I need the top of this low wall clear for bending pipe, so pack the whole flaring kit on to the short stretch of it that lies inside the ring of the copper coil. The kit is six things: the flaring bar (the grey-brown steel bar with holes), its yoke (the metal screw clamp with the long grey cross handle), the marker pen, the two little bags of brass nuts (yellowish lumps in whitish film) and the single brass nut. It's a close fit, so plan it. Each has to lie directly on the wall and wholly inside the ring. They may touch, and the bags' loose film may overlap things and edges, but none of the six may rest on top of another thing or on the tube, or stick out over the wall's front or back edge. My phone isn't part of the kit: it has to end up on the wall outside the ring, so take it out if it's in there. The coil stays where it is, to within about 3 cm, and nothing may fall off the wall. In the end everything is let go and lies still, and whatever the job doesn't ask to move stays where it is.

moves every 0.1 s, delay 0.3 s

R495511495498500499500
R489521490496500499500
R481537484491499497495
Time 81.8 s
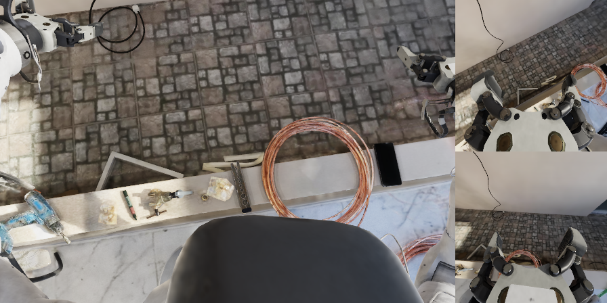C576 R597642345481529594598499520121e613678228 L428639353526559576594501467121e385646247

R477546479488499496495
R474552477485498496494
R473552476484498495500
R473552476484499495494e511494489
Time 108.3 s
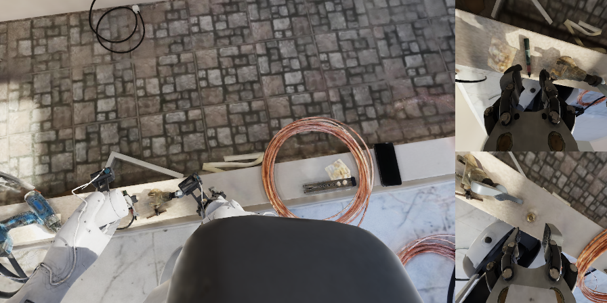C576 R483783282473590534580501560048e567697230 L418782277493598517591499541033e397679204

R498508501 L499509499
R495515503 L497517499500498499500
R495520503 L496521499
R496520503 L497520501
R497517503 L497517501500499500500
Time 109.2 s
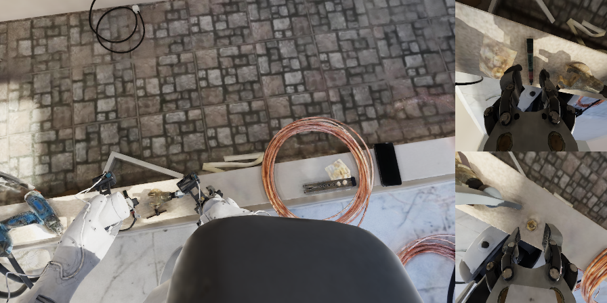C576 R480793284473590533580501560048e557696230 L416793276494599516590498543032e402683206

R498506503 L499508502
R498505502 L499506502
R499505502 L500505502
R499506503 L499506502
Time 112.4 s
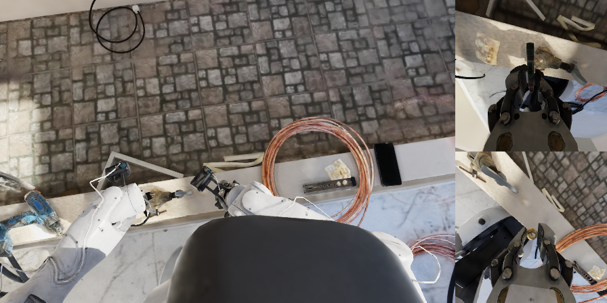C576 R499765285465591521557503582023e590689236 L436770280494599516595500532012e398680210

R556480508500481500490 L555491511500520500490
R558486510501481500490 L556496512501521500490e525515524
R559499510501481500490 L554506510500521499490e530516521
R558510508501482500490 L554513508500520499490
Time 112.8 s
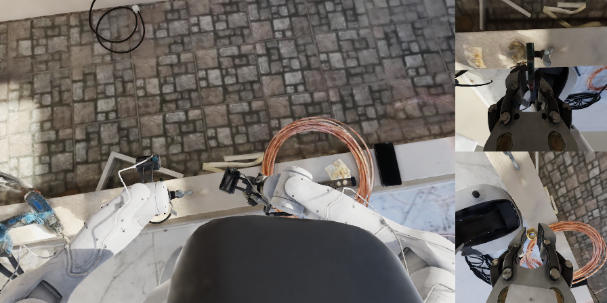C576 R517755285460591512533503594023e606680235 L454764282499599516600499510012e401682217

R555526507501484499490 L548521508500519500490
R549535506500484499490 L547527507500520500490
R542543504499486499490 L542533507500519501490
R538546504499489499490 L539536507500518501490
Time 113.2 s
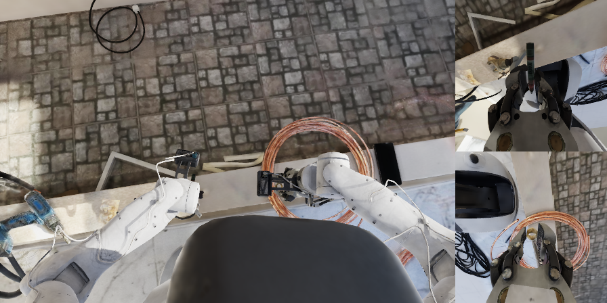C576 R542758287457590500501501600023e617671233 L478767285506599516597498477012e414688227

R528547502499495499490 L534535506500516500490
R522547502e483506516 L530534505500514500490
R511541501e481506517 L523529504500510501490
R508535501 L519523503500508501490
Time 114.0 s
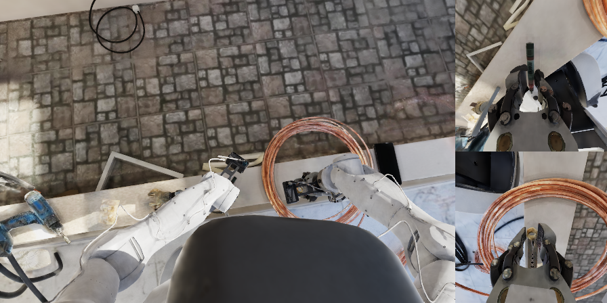C576 R560789287459591492485501599023e608675240 L501790288511598514582499442012e438691238

hold
hold
hold
hold
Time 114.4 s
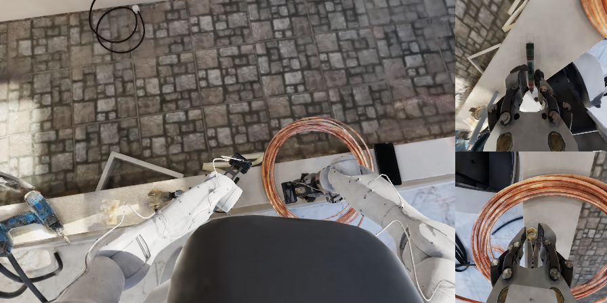C576 R560792287459591492485502599023e605677241 L503792288511598513580499441012e441691239

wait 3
R499504501 L500505500
R499508501 L500508500
R500510501 L499509500
R501509500 L499508500
R501507499 L499505500
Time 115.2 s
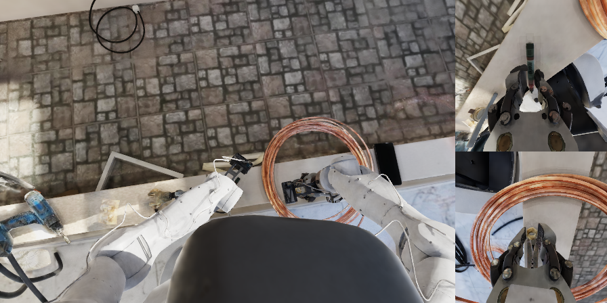C576 R560793288458591492485502599022e604677241 L503793288512598513580499440012e442691239

R501507499 L500505500
R500508499 L501506500
R500507498e493499506 L500506499
R501504498e496498505 L499503500
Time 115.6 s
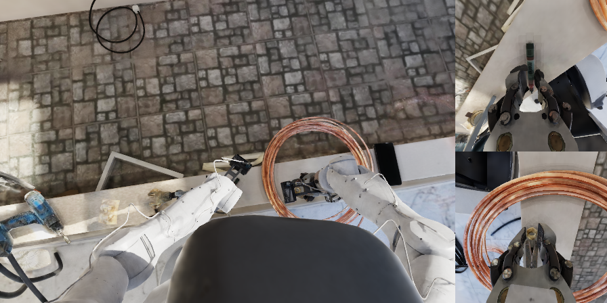C576 R560796288458591492485502599022e602678243 L503796288511598513580499440012e444691239

R503502500
R501501502500499500514 L501500501500499500516
R500500501500499500513 L501500500500499500516
R501500501500500499511 L500499500500500500514
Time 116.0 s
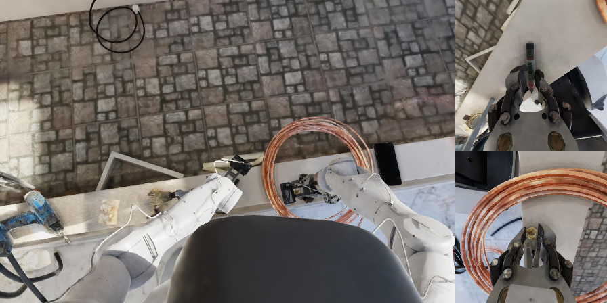C576 R560798287458591492485502599022e600679244 L503798288511598513580499440012e445691239

hold
hold
hold
hold
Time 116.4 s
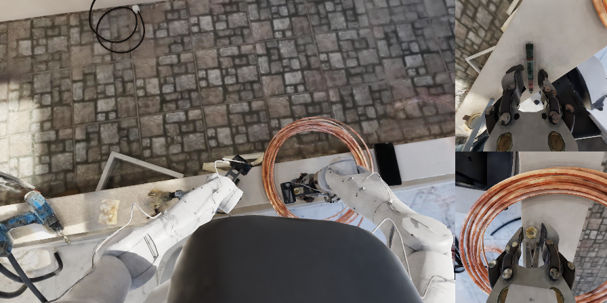C576 R560798288459591492485502599034e600678244 L503798288512598514580499440027e445691239

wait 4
R501492500 L498491498
R503485501 L496481497
R503470503 L486468495
R502460503 L477459492
R492453502503496498500 L468456492
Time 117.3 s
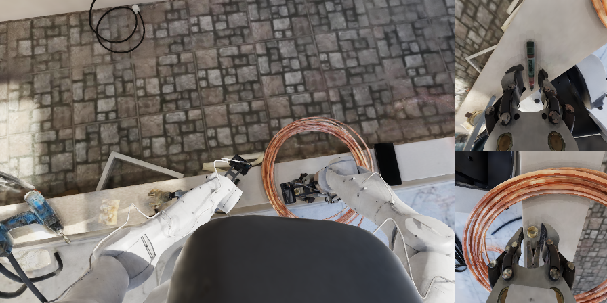C576 R561795287459591491485503599034e603676243 L502794288511599513580499440027e440691238

R483452500504492495500 L465455493
R473451498504488494500e513476508 L460458492500497500500
R471453499505487492500e506476514 L457460491499495500500
R469457498507485491500 L452469490498493501506
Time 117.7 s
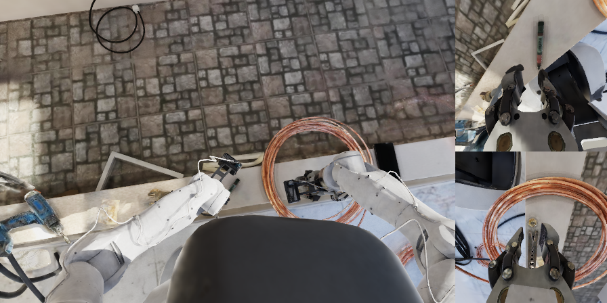C576 R561781287463593491482502598034e612670241 L491779285511599513580499440027e425690235

R465460496507484491500 L447477490498491501506
R458467494508484491500 L444489488498490501508
R453472494509483491500e473489532 L442498487498490502505e464475483
R449484491509483491500e463491536 L441506487497490502508e469475484
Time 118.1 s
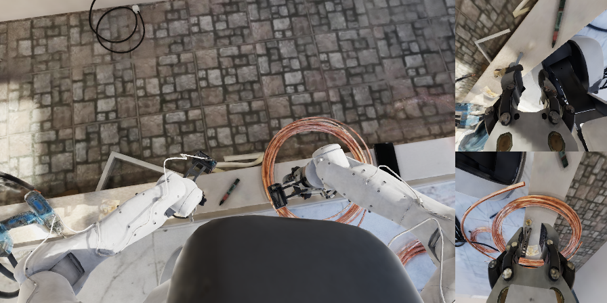C576 R550763286477597492464499593034e614663246 L473765282509599511585499447030e407683231

R449492494510482491500 L440511488497490502506
R450506492509483492500 L441515488497489502508
R451515492509484493500 L440517487496488502505
R457528492509486493500e444510514 L441518487496489502507
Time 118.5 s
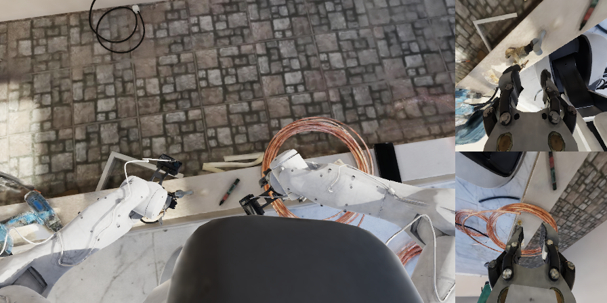C576 R532754285493600501444495582034e603660257 L450764278506599509591498459039e393674224

R461536492509487494500e445510509 L440520488497489502505
R470539495507489495500 L442522487497490502507
R473541494504492497500 L442522487496490502505
R478537494502497498500 L449520489497491501505
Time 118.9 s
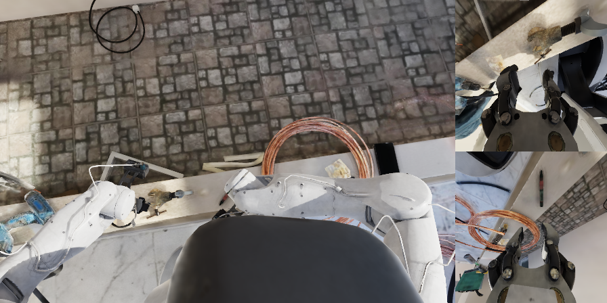C576 R513761283501599513427492568034e583665264 L428771274503600505596498473047e386667218

R480533494 L453518491498493501500
R487526498e473506494 L464514492498495501500
R493522500e480502497 L471511494499495501500
R499512503 L485506497
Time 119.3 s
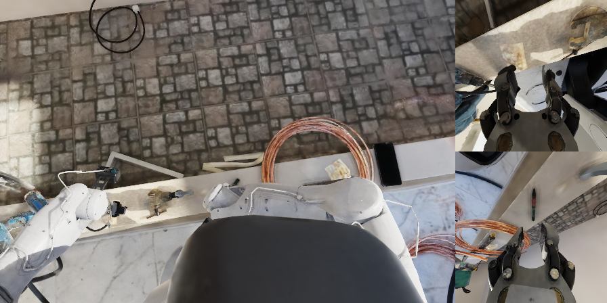C576 R502777282504598519421492560034e565671263 L405780270502600501599498486054e384665215

R500504502 L494503498
hold
hold
hold
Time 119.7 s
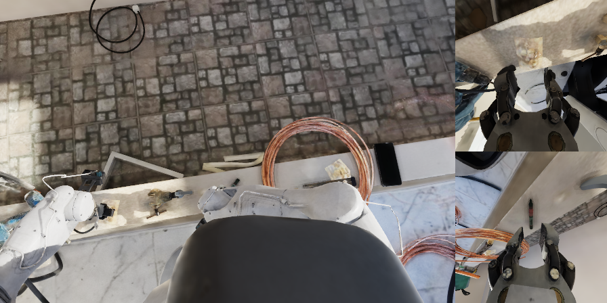C576 R500783282505598519421492561034e559673261 L398782269501600500599499490054e384665215

R500509501 L499509501500501500500
R501517503 L499516500
R503521503 L499521501
R502520503 L498520502500501500500
R502518502 L499518501
R501513501 L498512501
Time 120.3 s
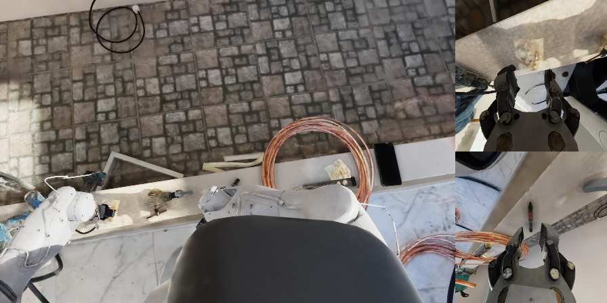C576 R500788283504598519421492560034e557675259 L398788269501600499599499489054e386668216

R501510502 L500509501
R500509502 L499508502
R501508502 L500508502
R501508501 L499508501
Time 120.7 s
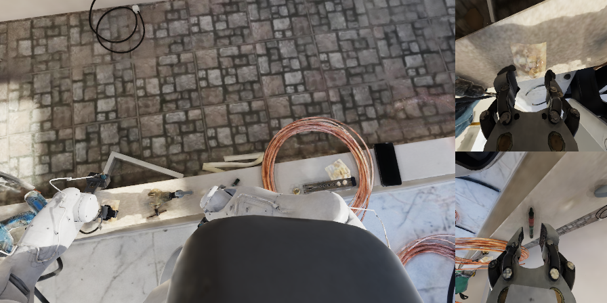C576 R500794284504598519421492561034e553677257 L397793269501600499599498488054e390672218

R501506501 L500506501
R500506501 L500506501
R500507501 L500506502
R500505500 L500504501
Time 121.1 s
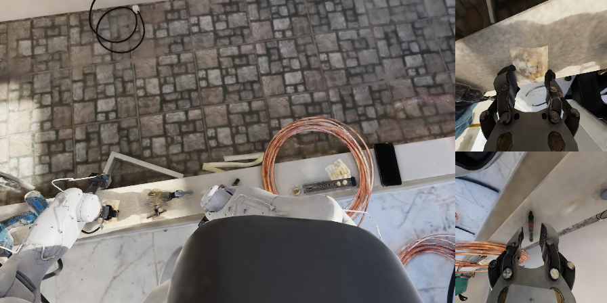C576 R501796285504598519421492561034e551678255 L397796269502600499599498488054e392674218

R501502500 L499502501
hold
R500500500500499500466 L500500501501501500460
R500500500500499500466 L500500502501501500460
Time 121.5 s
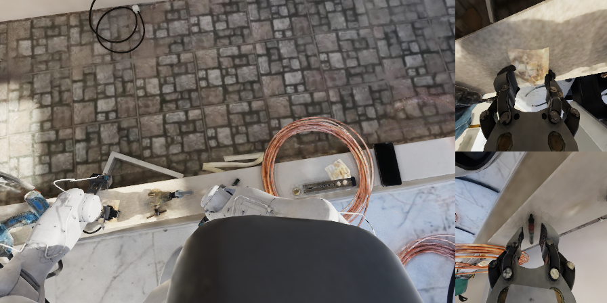C576 R501798285504598519421492561034e550679254 L397798269502600499599498488054e393675219

R500500500500500500479 L500500500500501501460
R500500501500500501489 L499500500500500501467
R500500501500500500489 L499500500500500500468
R500500501500500500489 L500500500500500500468
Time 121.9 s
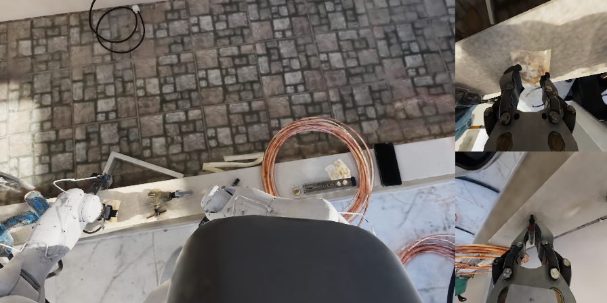C576 R501798285504598519421492560011e550679254 L397798269502600500599498488033e393675219

hold
hold
hold
hold
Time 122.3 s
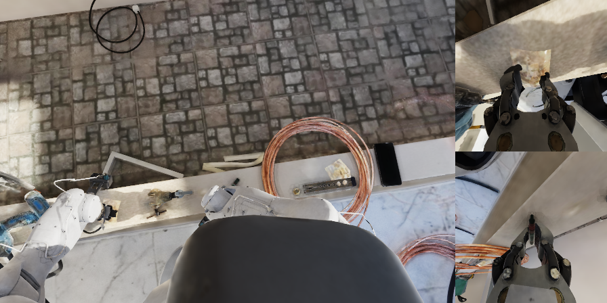C576 R501798285504598519421492560011e550679254 L397798269501600500599499487033e392675219

R500491500 L500490500
R500482501 L501480500
R503466504500503500490 L506465502
R506455506500505500490 L514456503
R517452510500509501490 L530456507500502500490
R526453513500513501490 L542461509
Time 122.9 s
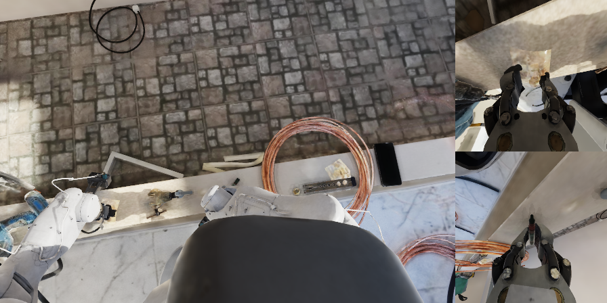C576 R501793285505598519421492561011e554677257 L398792269501600500599499488033e390672218

R535457516500515501490 L551466512501503499490
R536459516501516501490 L550469514501503499490
R542466517501516500490 L553472515501503499490
R544471518500516501490 L556475515501503499490
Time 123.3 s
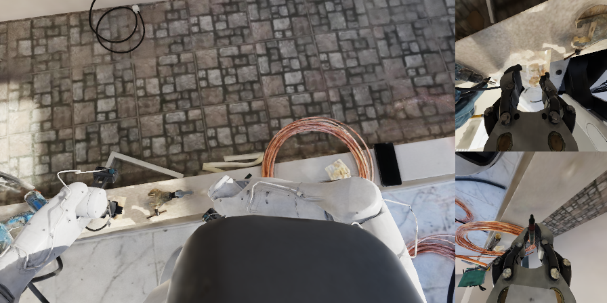C576 R510776287508598517431493572011e569670263 L410776271500600499599500487033e385666216

R550479520500517500490 L558479515501503499490
R552485521501517500490 L558483515501503499490
R553496519501516500490 L560488515501503499490
R553503519500515500490 L560491516501503499490
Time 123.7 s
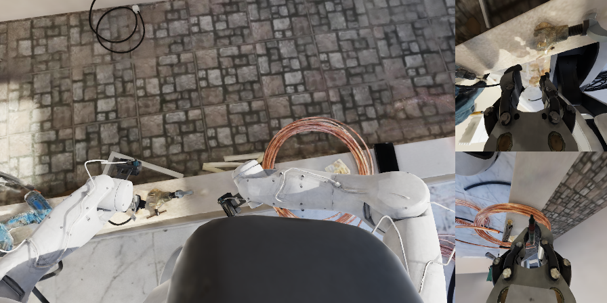C576 R530763294511598515453492588011e588663264 L434765275500600499599500484033e389670222

R551512518500511500490 L560497516
R551517520501508500490 L558503516500502499490e534514535
R550525516500504499490e514507488 L557511514e537513534
R549530514e508510489 L553517515501503501490
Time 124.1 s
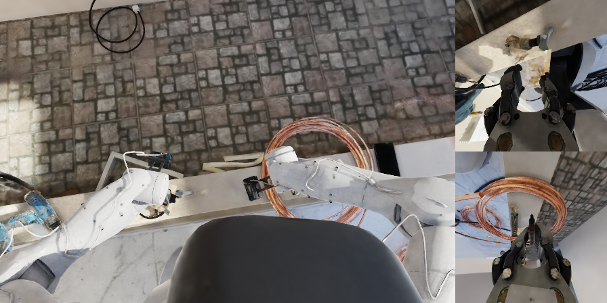C576 R551764301513598513471491595011e599660260 L457762280501600500598499481032e401678231

R544534512 L548528513
R543535513 L544536511500502500490
R541535511 L537540509
R538533510 L532541508500501500490
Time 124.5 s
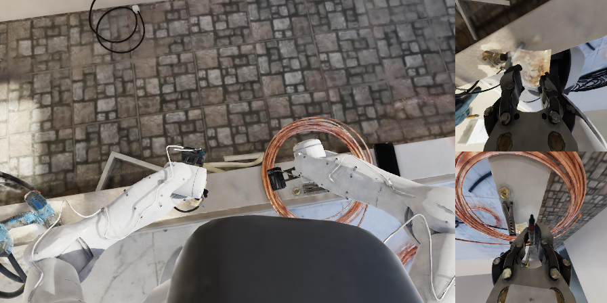C576 R567773306514598513474491596011e603662256 L477768283501600499598499479032e415684240

R531527509 L523536505
R526523507 L515531503
R518516505 L506523503
R514511503 L501517501
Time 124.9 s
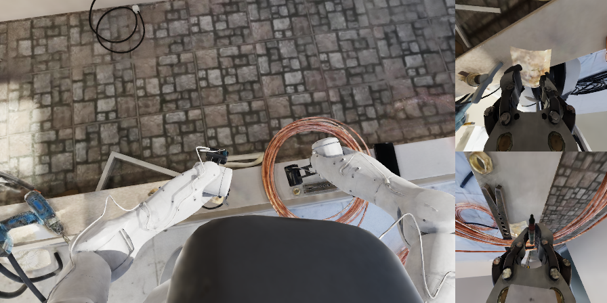C576 R583786310514598513474491596011e600666256 L492783286502600500597498477032e434689243

R506505502 L499508501
R502502500 L500502501
hold
hold
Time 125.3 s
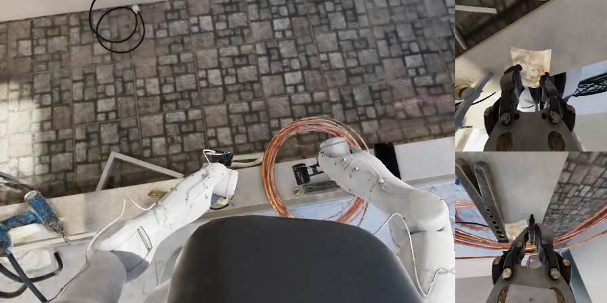C576 R590792312515598512475492596011e596669256 L495792287501600499597499477032e443689243

L501499502
L501499502
hold
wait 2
R500505502 L500505500
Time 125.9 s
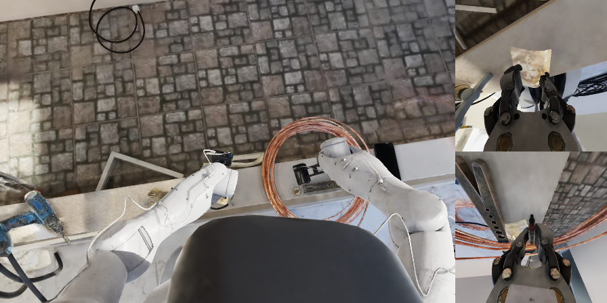C576 R590792312515598512475492596011e595670256 L495792287501600499597498477032e443689243

R500508503 L500508499
R501508502 L499509498
R502507502 L499508498
R501505501 L499505499
R500505500 L500505499
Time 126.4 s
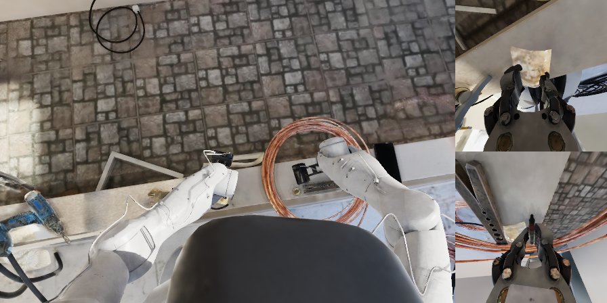C576 R590795313515598512474492596011e592671256 L495795287502600500597498477032e445689243

R500507500 L500506500
R501506500 L500506499
R501503500 L499503500
hold
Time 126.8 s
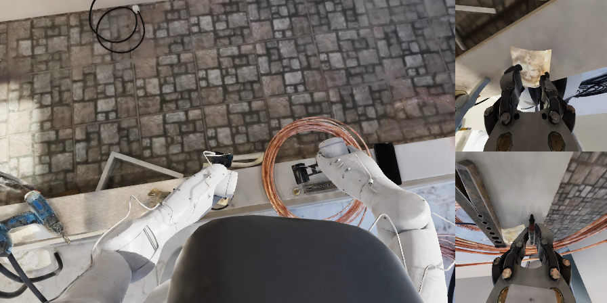C576 R590797313515598512475492596011e590673256 L495797287502600500597498477032e446689243

R500500500500501500514 L500500500500501501517
R500500500500501500512 L500500500500501501517
R500500500500501500509 L500500500500500500515
L498501499
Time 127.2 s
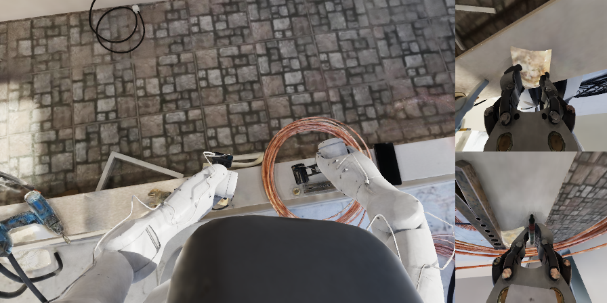C576 R590798313515598512475492596013e588674256 L495798287501600499597499477033e448689243

L498501499
L499501499
L499501498
L499501498
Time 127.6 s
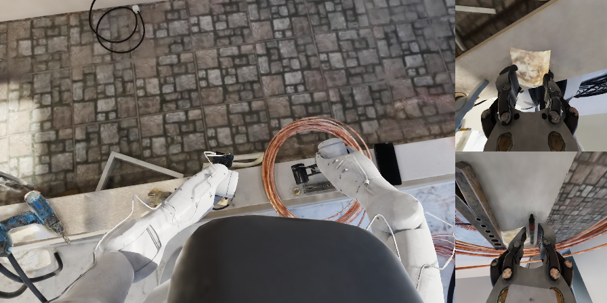C576 R590798313515598512475492597022e588674256 L495798287502600500597498477047e448689243

L499501498
L499501498
L499501498
L499501498
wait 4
R497491498 L499494500
R495481496 L499487500
R486465495 L497477500501503500500
R479454493 L495470499502506500500
R466451491 L488464499503511499500
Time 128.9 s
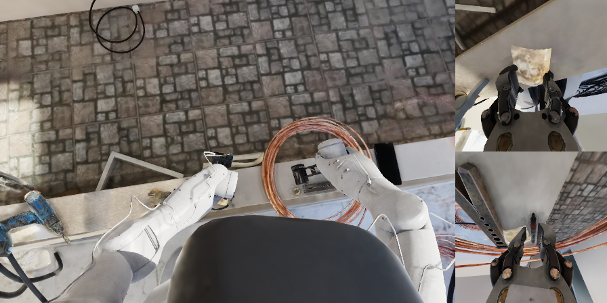C576 R590796312516598512476492597022e591672256 L495796286501600499597499477047e445689243

R460454489 L484460498504514498500
R454458486 L479460497505516499500
R453461486 L478461497505517498500
R450465485500499502500 L473465497505518498506
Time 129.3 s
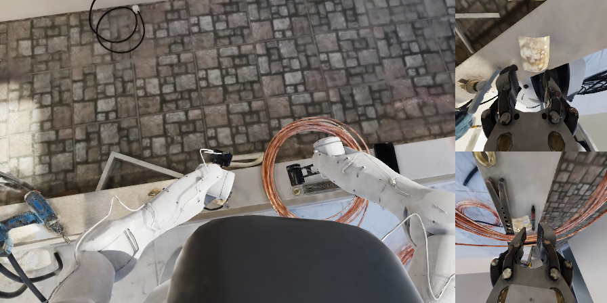C576 R579777308516598512476492597022e604663255 L490782286502600502594499465047e430687243

R449467485500500503500 L468468497505518498506
R446471484499504506509 L463476495504519497506
R445474483497508509509 L459482494504519497500
R443480482497510511515 L456490493504518497500
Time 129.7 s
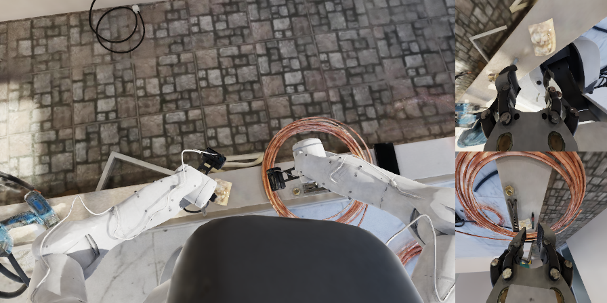C576 R562765302515598511477493597022e605660256 L480769285506600507583499445051e413682241

R442485482497510512511 L456494492504518497500
R442497479496510512516 L454499492503518497500
R443506480497512513511 L454501492503518497500
R447520480497512513517e481529491 L453505492503517497505
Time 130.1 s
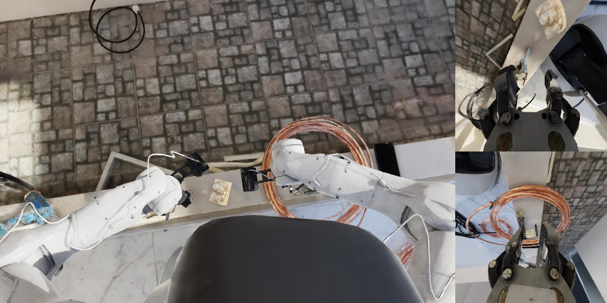C576 R540756296504600507490494599036e600661258 L464763283514598510565499424054e396671236

R450529481497512513512e479532487 L453508491502516497505
R455538484497512513516 L454511491501514498505
R459542488498511512510 L457511492501513498500
R470543494499509509512 L463510494500510498500
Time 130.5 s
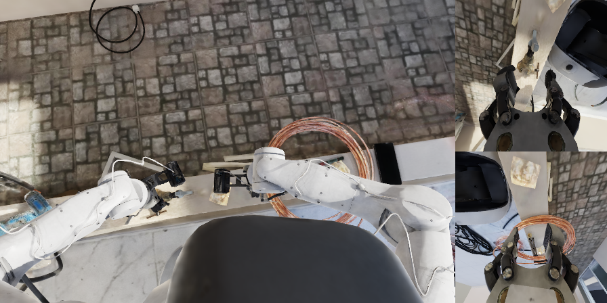C576 R517759290486599504508497600056e592669258 L446763281524597510542499409057e384660231

R477541497500507508507 L467509495500508499500
R485533500500506505507 L474507496500506499500
R489526499500504503500 L479506496500505500500
R493513500 L488504498
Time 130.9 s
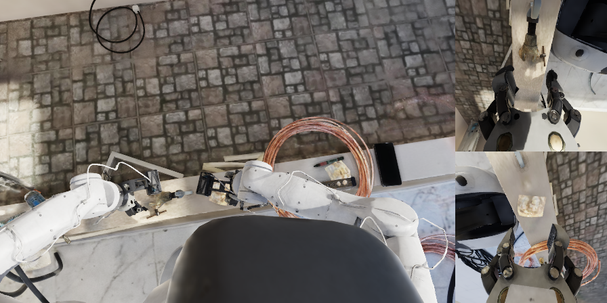C576 R500777288469595507524501597074e582680253 L430768279530595507524499403060e380653228

R499505500 L495502499
hold
hold
hold
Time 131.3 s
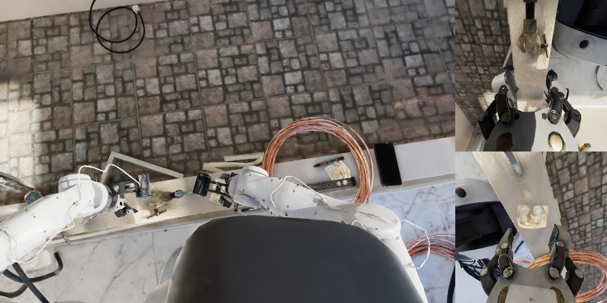C576 R497784287467594508527502596078e578683251 L425769278530595505520499402060e379652227

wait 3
R498507500500501500500
R496515500
R495521498500502500500
R496520499
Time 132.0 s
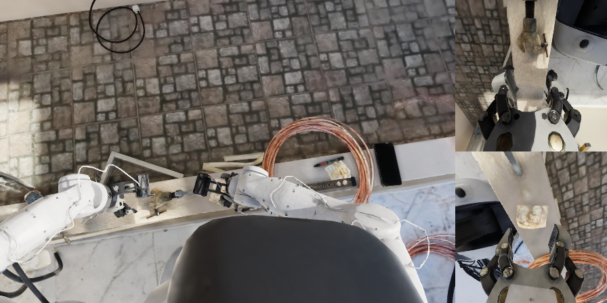C576 R497784288467594508527501596078e577683250 L424769278530595505520499402060e379652227

R497518499
R498512499
R498510499
R497509499
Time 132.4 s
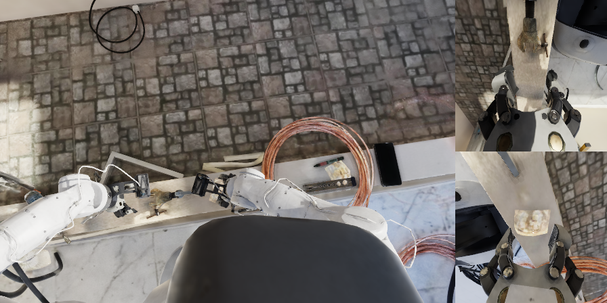C576 R495792288467594509529501596078e571686249 L424769278530595505520499402060e379652227

R497508499
R497507499
R498506499
R499506499
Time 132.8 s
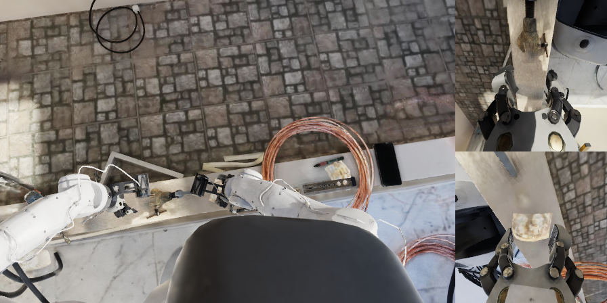C576 R494795288467594509529501596078e566686249 L424769278530595505520499402060e379652227

R499507499
R499505499
R499502499
R500500499499500500460
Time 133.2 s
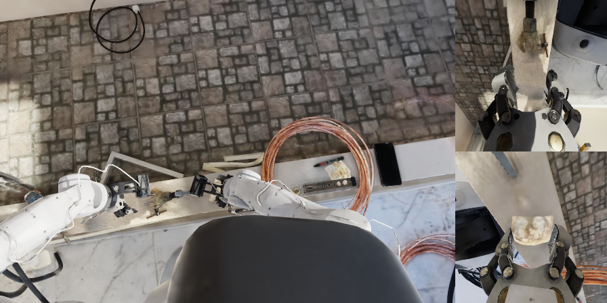C576 R493798289467594509529501596078e564687248 L424769278530595505520499402060e379652227

R500500499499500500460
R500500500500501500460
R501500501500501500460
R500500500500500500460
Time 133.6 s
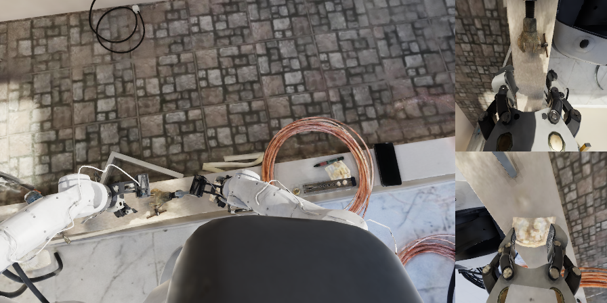C576 R493798288467594509529501596052e562687248 L424769278530595505520499402060e379652227

R500500499500500500460
hold
hold
hold
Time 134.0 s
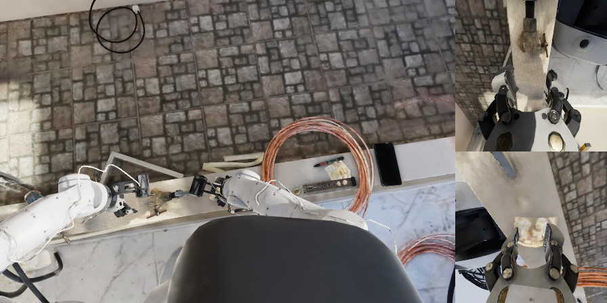C576 R493798288467594509530501595052e563687248 L424769278530595505520499402060e379652227

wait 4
R501490500 L512501503
R501479501 L523503507
R506462506500506501490 L537504510
R511450508500512501490 L542504512
R524448510500517501490 L538503510
R533451511500519502490 L530502508
